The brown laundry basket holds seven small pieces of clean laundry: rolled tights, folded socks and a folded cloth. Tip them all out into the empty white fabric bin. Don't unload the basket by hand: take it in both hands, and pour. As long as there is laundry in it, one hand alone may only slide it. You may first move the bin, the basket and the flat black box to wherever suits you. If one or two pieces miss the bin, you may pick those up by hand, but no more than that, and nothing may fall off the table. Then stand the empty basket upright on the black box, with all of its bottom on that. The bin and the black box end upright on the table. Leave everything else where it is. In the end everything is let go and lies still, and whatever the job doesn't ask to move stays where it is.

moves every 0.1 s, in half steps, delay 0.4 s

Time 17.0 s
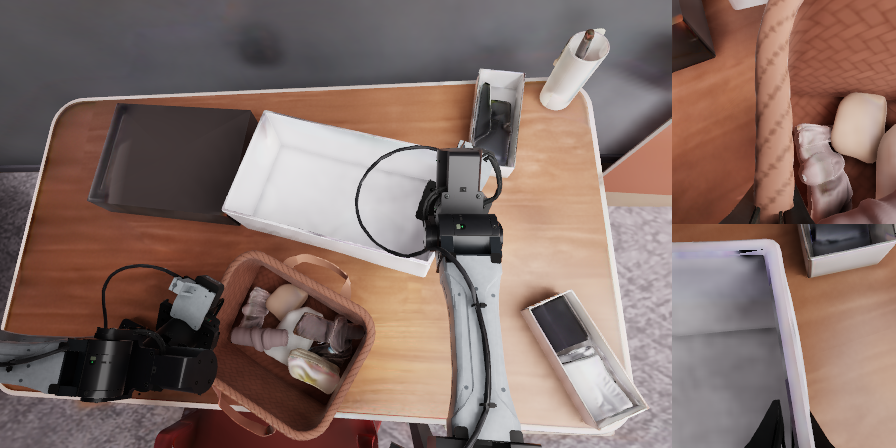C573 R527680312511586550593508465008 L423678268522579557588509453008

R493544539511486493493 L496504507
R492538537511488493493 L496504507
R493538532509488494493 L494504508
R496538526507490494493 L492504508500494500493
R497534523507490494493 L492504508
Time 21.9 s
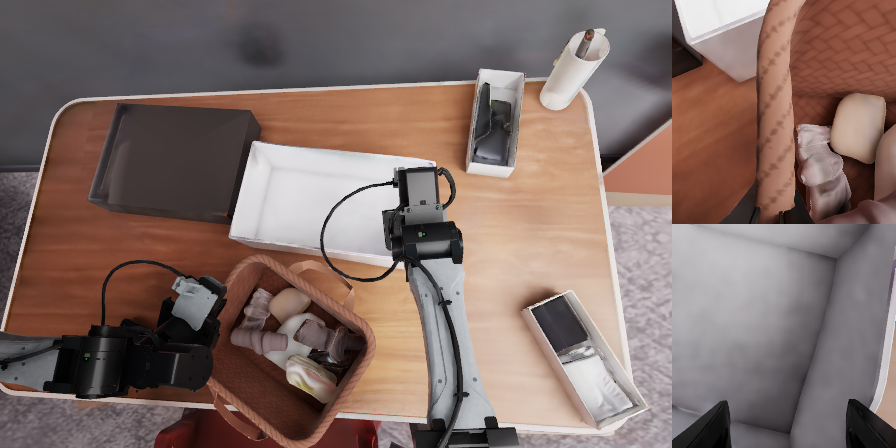C573 R508686303496592539599500510058 L424678268527579555585508448008

R440412444501464506500
R436410439501462506500
R434408435502458508500
R443416441502464508500
R438416436502460508500
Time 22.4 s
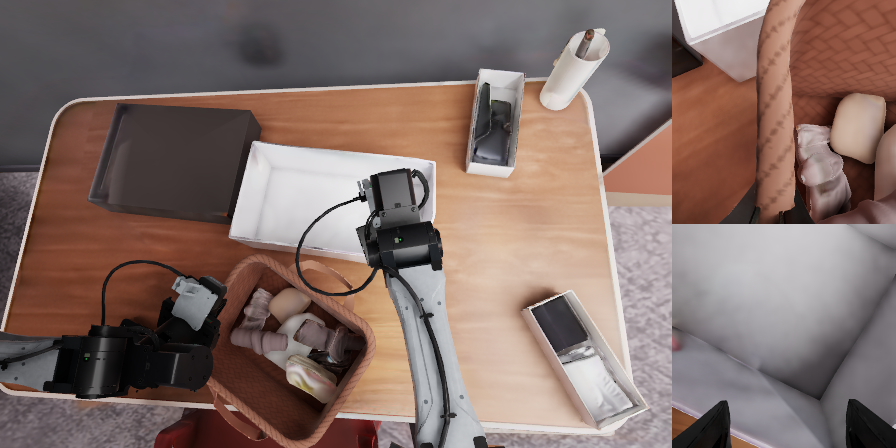C573 R496680294488595530593501536058 L424678268527579555585508448008

R434418429500458508500
R444422437502464508500
R439424432500460510500
R438430426496458509500
R450432436498466511500
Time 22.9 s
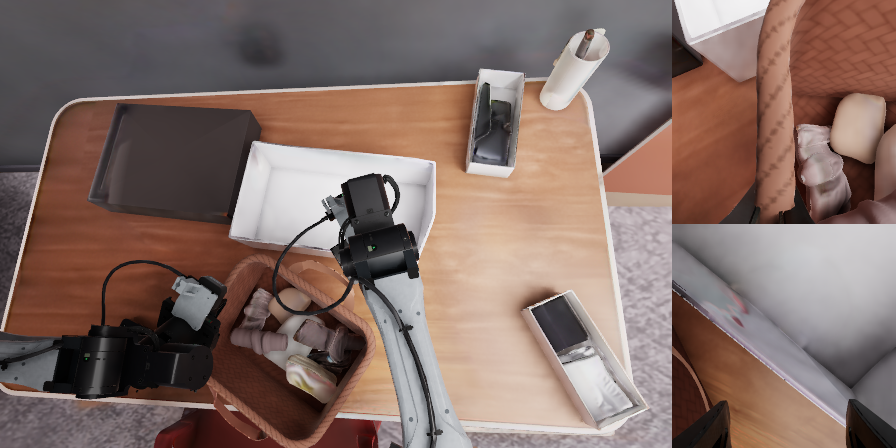C573 R487676287482596522584503554058 L424678268527579555585508448008

R449446438496466511500
R452462437494468510500
R452478443494470508500
R451492450494474508500
R456492453492482510500
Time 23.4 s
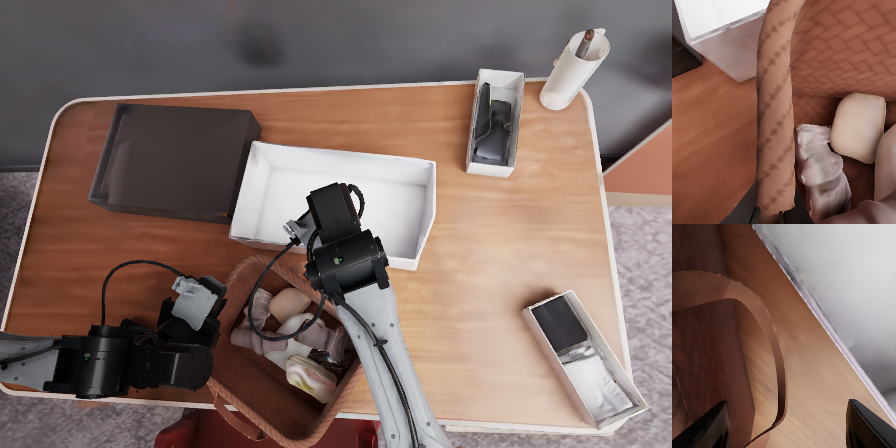C573 R476672278477597512568508573058 L424678268527579555585508448008

R456506451490486511500
R457514448486488511500
R457516446484490512500
R456510443482490512500
R457502438482492512500
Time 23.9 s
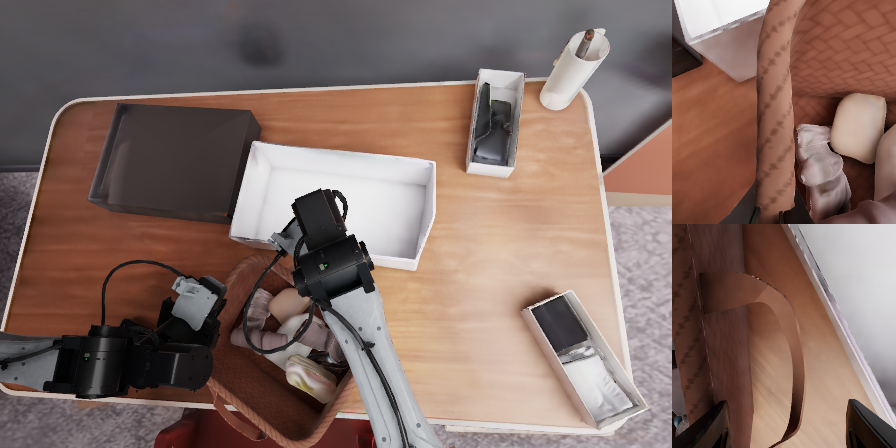C573 R473675279478597514562503578058 L424678268527579555585508447008

R458502436480492513500
R458502434480492513500
R457504432478492513500 L500496502
R457504430478492511500 L500496502
R457506428476490512500 L501496504
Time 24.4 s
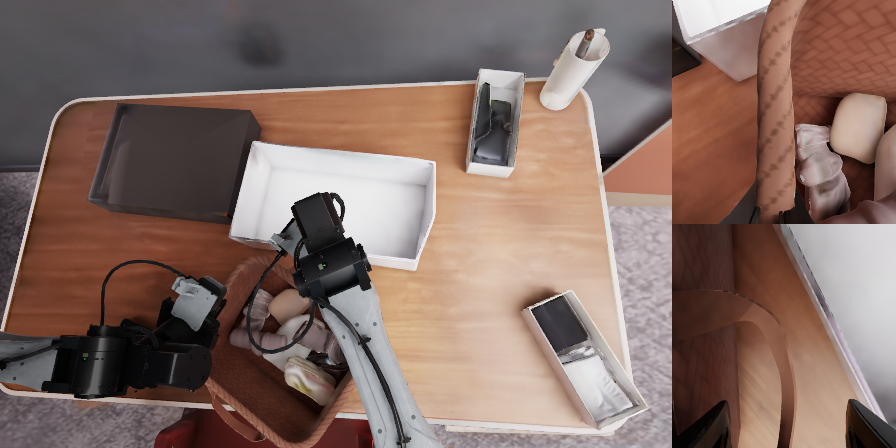C573 R473679280478596516561501579058 L424678268527579555584508447008

R458500426476490512500 L501496504
R458498426476490512500 L501496504
R459496423476492512500 L501496504
R459496423476492512500 L501496504
R459494423474492512500 L501496504
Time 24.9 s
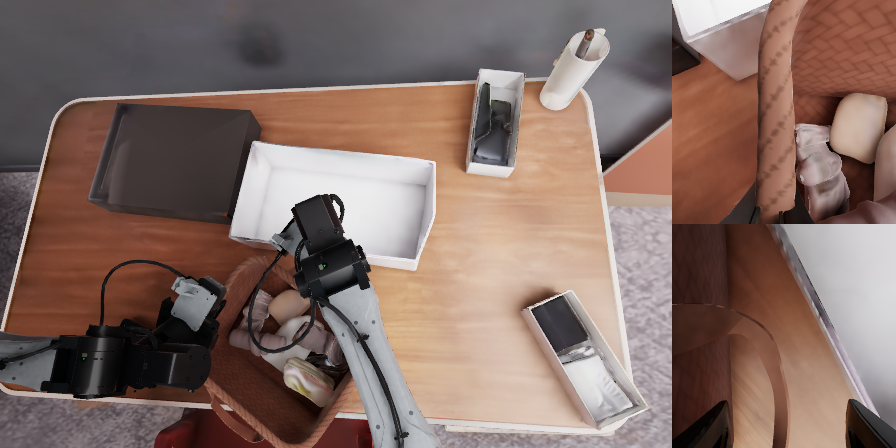C573 R472681281477596518561500579058 L424678268528579554584508446008

R461492423474492510500 L501496504
R461492423474492510500 L501496504
R461492423474492510500 L501496504
R461492423474492510500 L501496504
R461492423474492510500 L501496504
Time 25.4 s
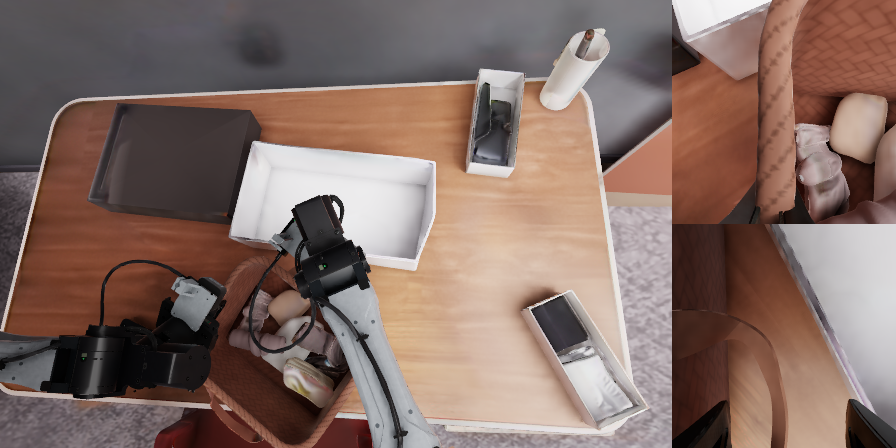C573 R472682282478596518561500579058 L424678268528579554584508446008

R461492423474492510500 L501496504
R461492423474492510500 L501496504
R461492423474492510500 L501496504
R500500500500500500500 L500500500500500500493
hold
R497500495
R496494491
R495486487
R494486485
R494486485
R503464485497500503510
R509444484497500503510
R514414480497500505506
R520396479
R521386485
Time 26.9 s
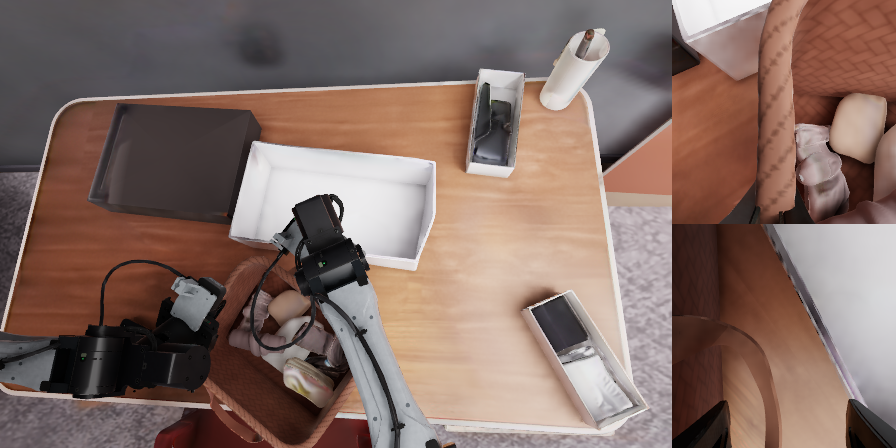C573 R473682283479596518561498579065 L424678268528579554584507446008

R525384486
R514410462489500505500
R500436436481498505500
R486478421475498506500
R481500426475498508500
